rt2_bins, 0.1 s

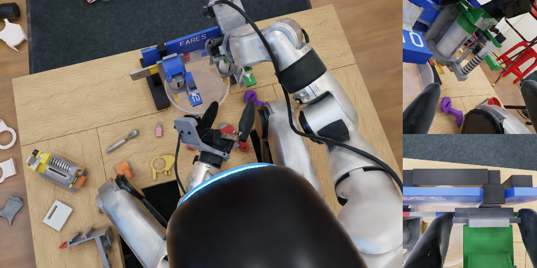R 403 -138 358, 55 -3 -83, -5 -100 1, 58. L 277 -99 330, 72 -69 -3, -51 -57 64, 83. Camera 118 34 942, 21 -9 -97, -38 -92 0

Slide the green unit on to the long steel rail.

0 128 130 128 129 128 128 205 128 128 128 128 128 128 1
